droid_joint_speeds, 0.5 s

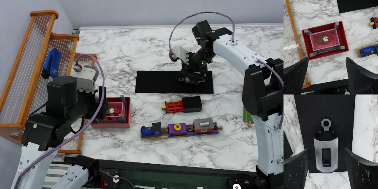R joints 23 128 111 -58 -24 -63, 427 -72 56, 3 47 -88, 100 -2 2, 65. L joints -13 41 56 -55 -1 -2, 201 259 222, 76 -15 -64, -18 -98 1, 70. Camera -128 5 865, 49 14 -86, 8 -99 -12

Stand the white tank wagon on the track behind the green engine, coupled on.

[0.00, 0.00, 0.00, 0.00, 0.00, 0.00, 0.86, 0.00, 0.00, 0.00, 0.00, 0.00, 0.00, 0.17]
